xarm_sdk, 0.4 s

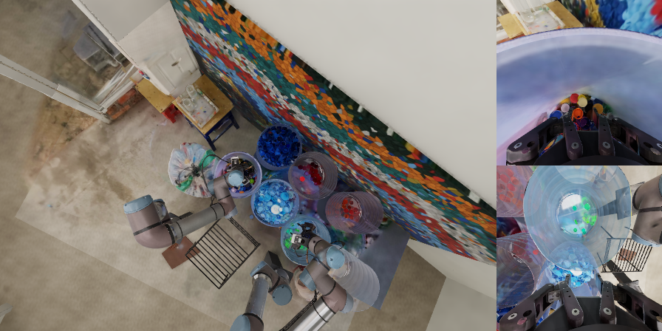R 377 -263 374, 4 37 -93, -96 28 7, 55. L 561 173 130, 26 14 -96, 55 -84 3, 44. Camera 476 56 1569, 8 4 -100, 43 -90 0
right.set_servo_cartesian([376.9, -262.7, 374.1, 175.5, 21.4, -107.7])
right.set_gripper_position(537)
left.set_servo_cartesian([560.9, 173.3, 130.5, 178.3, -17.1, 33.6])
left.set_gripper_position(431)

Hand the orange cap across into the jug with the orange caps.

right.set_servo_cartesian([381.1, -256.7, 376.1, 175.9, 22.5, -107.1])
right.set_gripper_position(532)
left.set_servo_cartesian([562.3, 174.0, 123.9, 179.3, -18.0, 30.3])
